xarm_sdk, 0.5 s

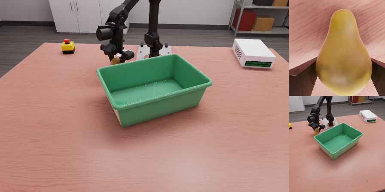R 169 -199 46, 2 -10 -99, -49 -87 8, 57. Camera 1130 12 545, -80 -5 -59, -6 100 0
arm.set_servo_cartesian([169.5, -199.2, 45.9, 175.4, -3.7, -29.4])
arm.set_gripper_position(559)

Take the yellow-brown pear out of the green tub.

arm.set_servo_cartesian([169.4, -199.2, 40.3, 175.4, -3.7, -29.5])
arm.set_gripper_position(785)
